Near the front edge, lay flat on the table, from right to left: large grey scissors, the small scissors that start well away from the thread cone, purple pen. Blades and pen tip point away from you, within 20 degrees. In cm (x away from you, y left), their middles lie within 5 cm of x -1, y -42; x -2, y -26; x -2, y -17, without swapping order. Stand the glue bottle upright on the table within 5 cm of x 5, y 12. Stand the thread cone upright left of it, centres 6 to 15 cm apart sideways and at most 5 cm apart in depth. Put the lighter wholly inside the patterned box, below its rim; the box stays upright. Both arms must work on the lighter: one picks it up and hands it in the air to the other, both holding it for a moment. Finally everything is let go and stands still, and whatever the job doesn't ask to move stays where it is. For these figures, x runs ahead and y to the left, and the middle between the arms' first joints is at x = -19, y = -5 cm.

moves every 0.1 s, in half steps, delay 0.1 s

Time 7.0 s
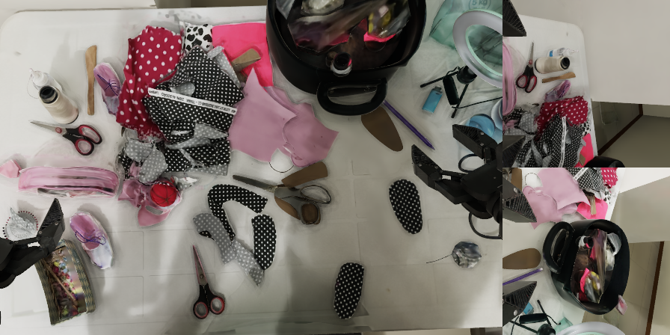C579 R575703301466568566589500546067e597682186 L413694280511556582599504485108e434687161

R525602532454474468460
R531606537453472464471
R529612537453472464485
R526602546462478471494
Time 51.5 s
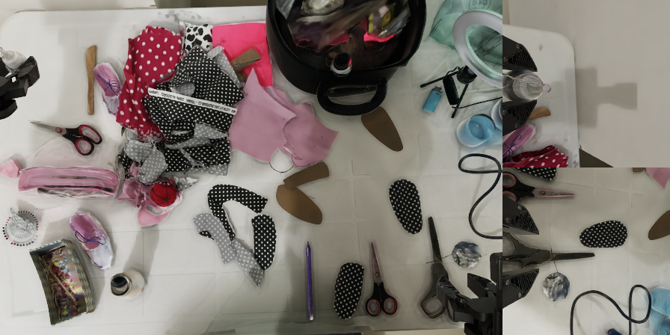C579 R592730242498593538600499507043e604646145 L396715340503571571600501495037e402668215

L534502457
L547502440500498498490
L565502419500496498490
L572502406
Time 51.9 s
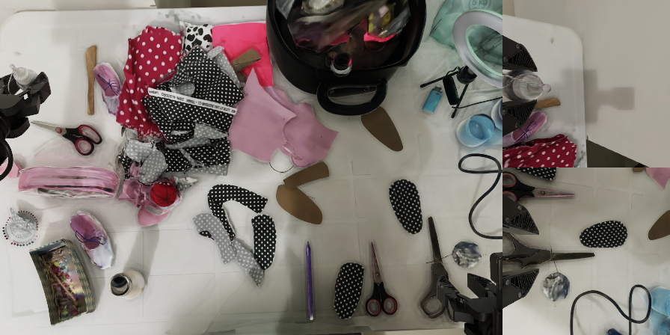C579 R592730242498593538600499507043e604646145 L405715328501571571600501497037e406675205

L581504398500496498490
L579504396
L583502394500496498490
L579502394500494500490
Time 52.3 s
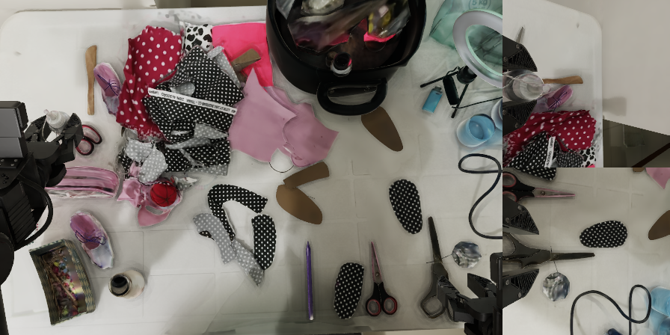C579 R592730242498593538600499507043e604646145 L420715308499571571600501500037e416684190

L581502394
L583502392498496498490e550510404
L581504392e541496395
L579508394500496500490
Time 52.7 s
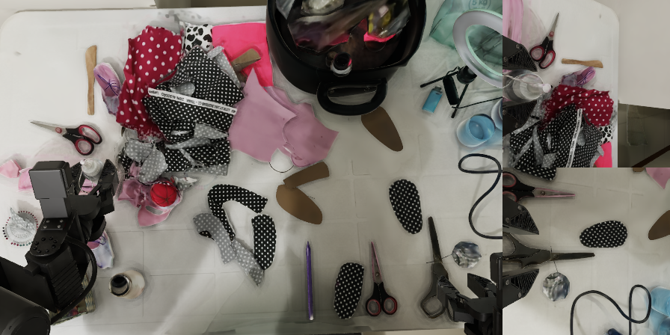C579 R592730242498593538600499507043e604646145 L436715287497571571600501503037e428687171

L583516394500494500490
L589524391
L591538393496498496490e486430382
L589550393496498498490e474422398
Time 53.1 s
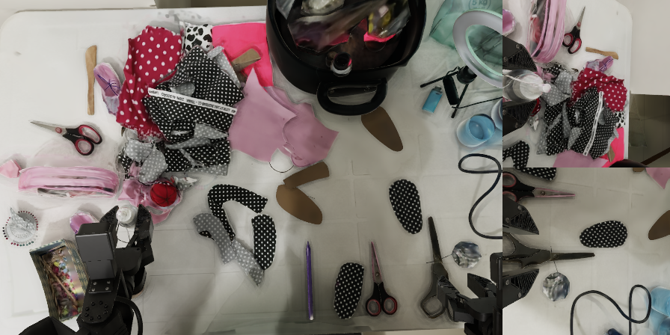C579 R592730242498593538600499507043e604646145 L449717270494569572600501508037e432681151

L574576408
L563596419494502496490
L532596448
L517586469
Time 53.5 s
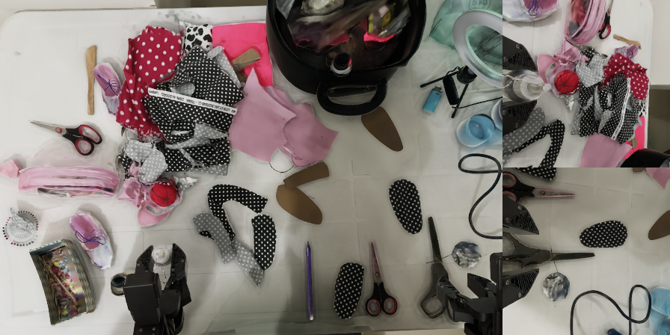C579 R592730242498593538600499507043e604646145 L462733254494570571600500509037e428669137

L503560488
L502544494
L502528500
L500522502
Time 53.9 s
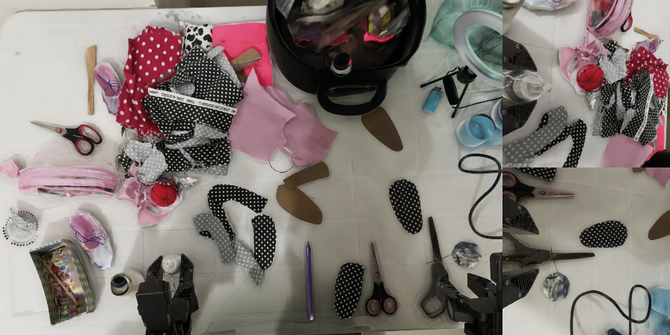C579 R592730242498593538600499507043e604646145 L462743252494571570600500508037e428669136

L502512502500500500522
L500504502500500500522
L502500502500500500519
L500500500500500500507
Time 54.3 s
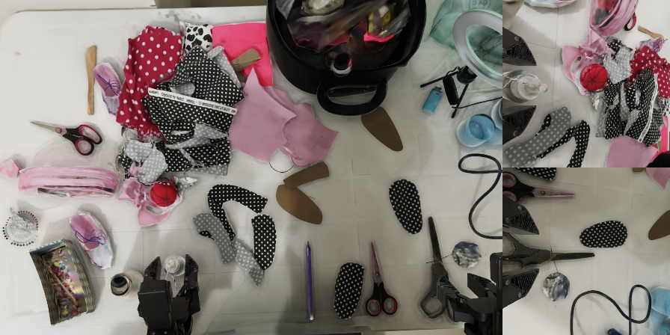C579 R592730242498593538600499507043e604646145 L462745252494571570600500508056e429670137

hold
hold
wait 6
R499502518502502500491 L500482504
R497502534504506498491 L499462508496500500500
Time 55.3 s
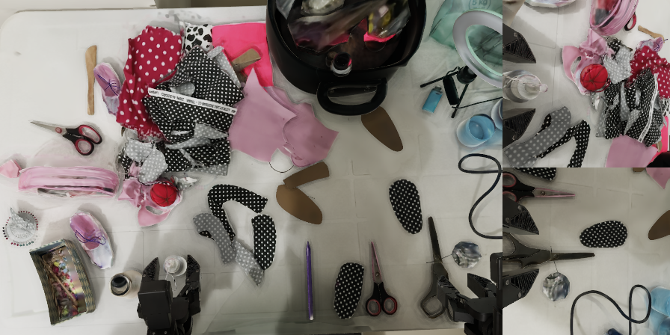C579 R592730242498593538600499507043e604647146 L462744252494571570600500508057e429670137

R490504571512514499493 L499430514492500499500
R484506597516520499500e489588557 L498406522492500499500
R478508625520526500500e481604579 L501382536500508498500
R476508641522528498500 L504374545504518494500
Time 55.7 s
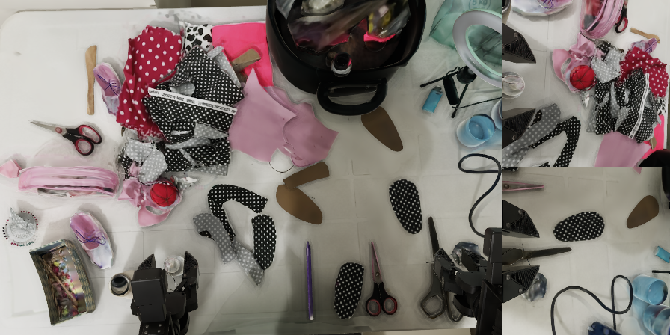C579 R592732256506589544600496495036e602660154 L463731254496576565600500507057e430672139

R468508650524530500500 L508402555517532491527
R467506652526530500500 L509432563529544488527
R467506652526530498500 L512470547529550488521
R468508648524528498500e453560607 L511486539527550488508
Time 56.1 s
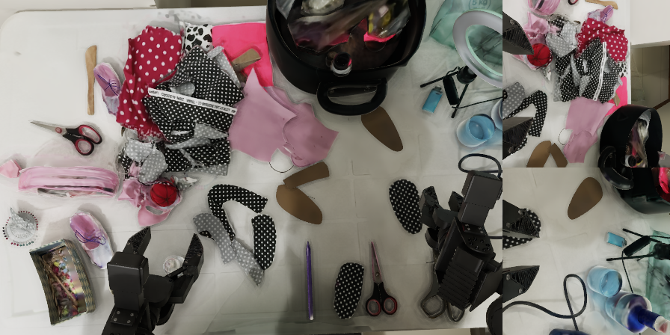C579 R589734287523579556595495469036e591681175 L468711266525562574597491476082e418671146

R472516646522526500500e463546609 L513498531527550488500
R486522643520524498500 L511500533527550488500
R504536621512516499500 L513504531527550488500
R518546600508508503500 L513500537529548486500
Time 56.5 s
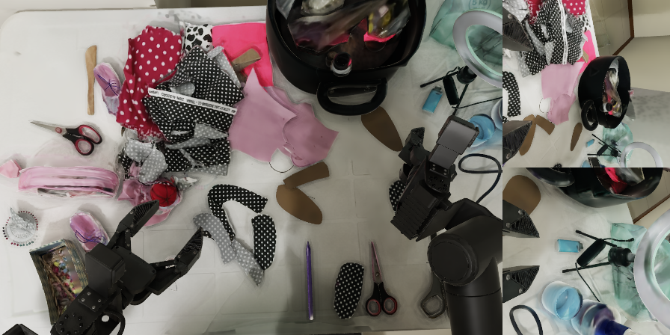C579 R587739314533571562588499453036e585689193 L473709273558542569579490440084e402664153

R529538567e521496560 L515500539527546486500
R525528542e529490542 L515498541527546488500
R512514521 L513496539523538490500
R501504508 L509496537519530490500
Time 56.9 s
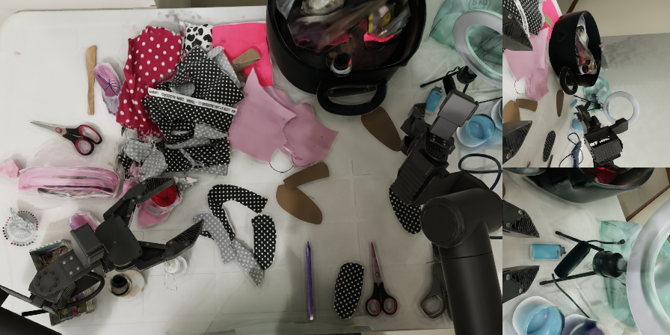C579 R592745323535570562587500451036e586689203 L477708279582524552554497416084e400669165

R496498504 L508498527513520493500
L502500520508510497500
Re516494505 L501500508
Re516494505
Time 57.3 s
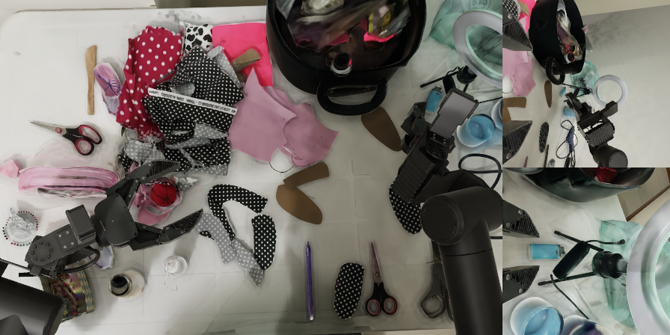C579 R592745324534571562587501451036e587689204 L478707283587517545546501411084e402674173

hold
hold
hold
hold
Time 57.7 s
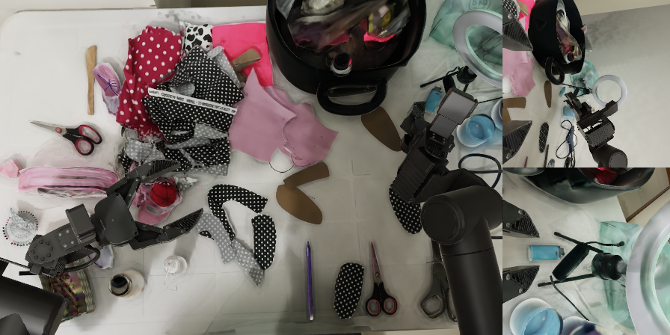C579 R592745324534570562588500452036e588688204 L478707283588517545546501411084e402674173

hold
hold
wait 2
R503510510
R508518523
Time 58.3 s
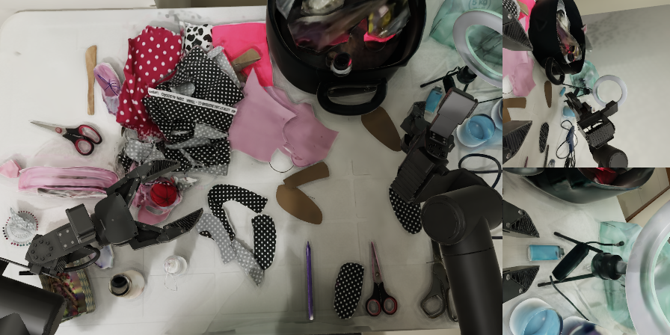C579 R592746325534570562587500452036e588688205 L478707283588517545546501411084e402674173

R510520525
R510518523
R508520519
R508520519
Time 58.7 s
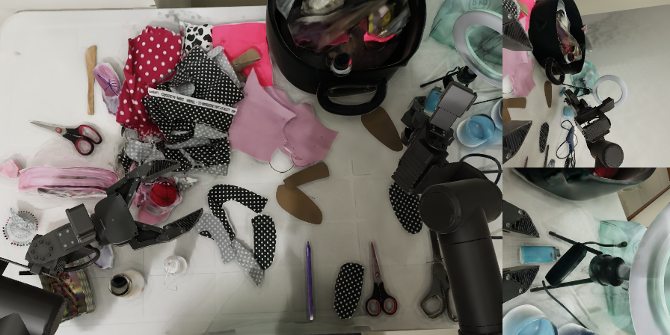C579 R593750328534570562587500452036e588688209 L478707283588517545546501411084e402674173

R509520517e508494521
R509520517e508494521
R507514513
R503510508
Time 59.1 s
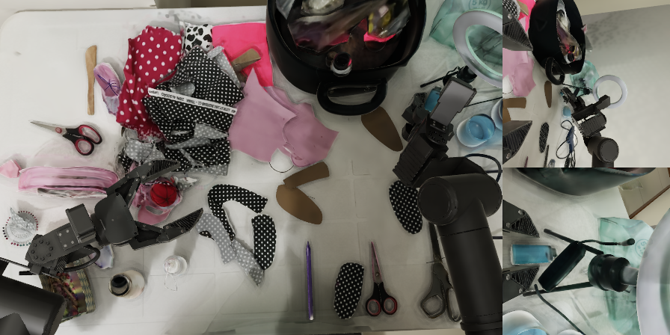C579 R595754332534571562587500451036e588687212 L478707283588517545546501411084e402674173

R503504506500500498464
R502502502500500498464
R500498502500500500474
R500500500500500500476
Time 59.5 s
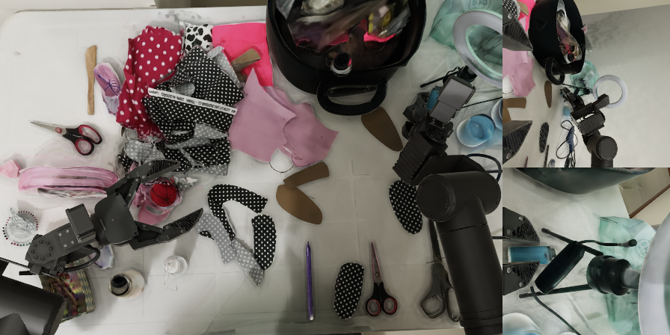C579 R596755333535570562587500451024e588687213 L478707283588517545546501411084e402674173

R500500500500500500476
R500500500500500500476
R497488494
R493476489
R488462481
R484454473
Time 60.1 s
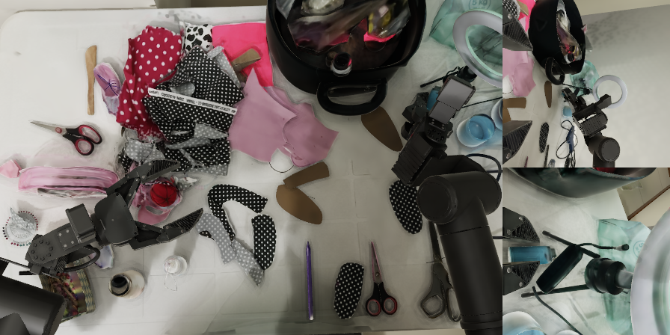C579 R594751331535570562587500451024e589687212 L478707283588517545546501411084e402674173

R479452468
R477454466
R478462470
R482472476
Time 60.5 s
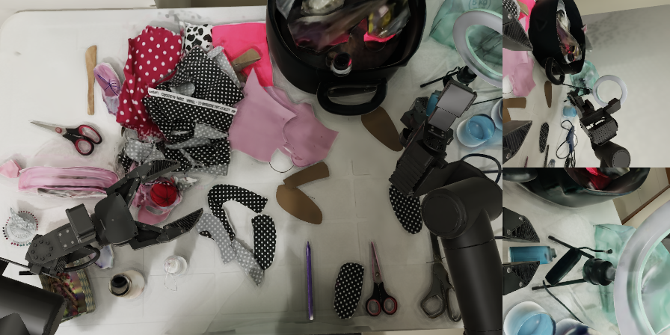C579 R590741325535570562587499451024e590687206 L478707283588517545546501411084e402674173

R489486487
R497496494
hold
hold
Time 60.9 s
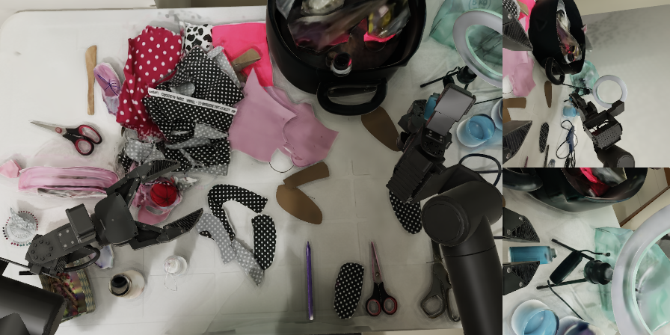C579 R588739323535570562587500452024e590687204 L478707283588517545546501411084e402674173

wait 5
R485490489500494504506
R472478478499490508500
R449462460501484514500
R432450448500478520500
R408448442500472524500
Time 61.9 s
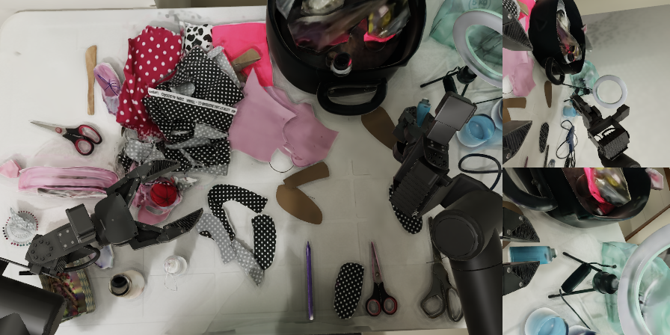C579 R577733316519574565592509462024e592686198 L478707283588517545546501411084e402674173

R396448445502468526500
R380458452502466528500
R377466458502468526500
R371470461502468528500
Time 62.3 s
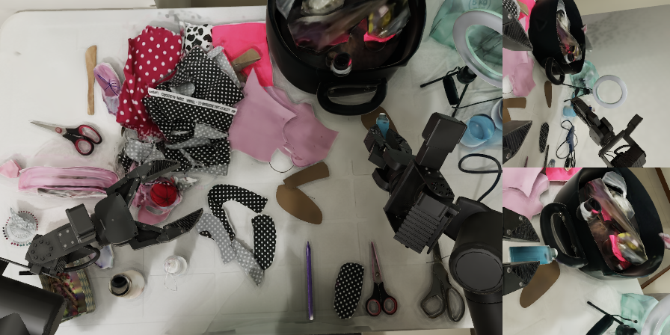C579 R557724307493574567595526481024e595685192 L478707283588517545546501411084e402674173

R365472461500466530500
R367474461500464530500
R367470463502464530500
R367470463502466528500e481510514
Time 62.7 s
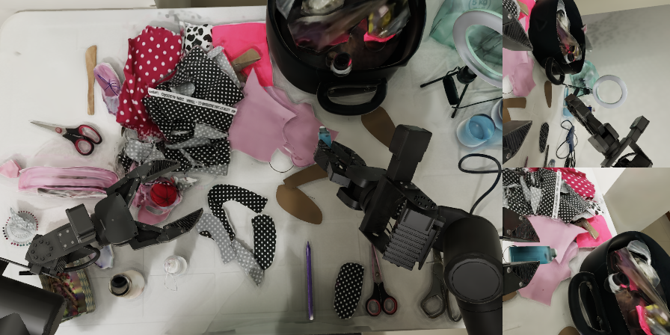C579 R531719299462569561589546503024e594685191 L478707283588517545546501411084e402674173

R365468463502466528500e476514522
R368468465500468530500
R376472466500468528500
R400478474500474522500
